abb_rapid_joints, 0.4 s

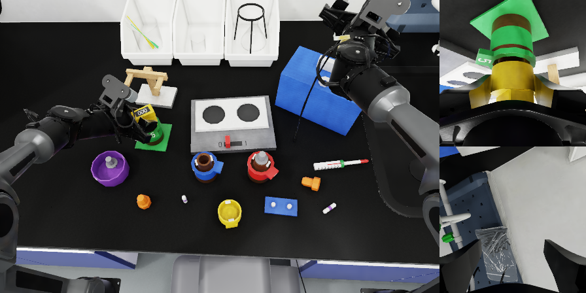R joints 20 105 -85 -83 39 112, 530 -250 281, 91 -34 -25, 40 87 29, 86. L joints 6 96 -53 -61 32 90, 400 237 91, 57 -42 -71, 59 80 0, 53. Camera -9 4 697, 48 6 -87, 4 -100 -4
T_ROB_R: MoveAbsJ [20.2,104.5,-84.6,-83.3,39.0,112.0], vmax, fine, tool0;
T_ROB_R: g_MoveTo 85.6;
T_ROB_L: MoveAbsJ [5.6,96.3,-53.0,-60.8,31.8,90.0], vmax, fine, tool0;
T_ROB_L: g_MoveTo 52.6;

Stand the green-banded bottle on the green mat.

T_ROB_R: g_MoveTo 85.8;
T_ROB_L: MoveAbsJ [5.9,97.8,-53.4,-59.3,32.6,89.0], vmax, fine, tool0;
T_ROB_L: g_MoveTo 78.9;
